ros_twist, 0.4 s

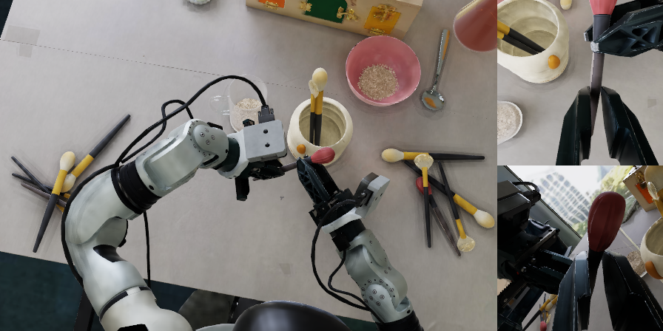R 305 20 155, 69 72 10, 54 -42 -73, 10. L 293 59 135, 17 -69 -71, -93 -35 12, 9. Camera 91 54 908, 24 6 -97, 25 -97 0

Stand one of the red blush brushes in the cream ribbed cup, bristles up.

right_twist: {linear: {x: 0.001, y: -0.002, z: -0.003}, angular: {x: -0.01, y: 0.01, z: -0.01}}
right_gripper: {position: 0.000}
left_twist: {linear: {x: 0.000, y: 0.004, z: 0.006}, angular: {x: 0.00, y: -0.01, z: 0.01}}
left_gripper: {position: 0.039}
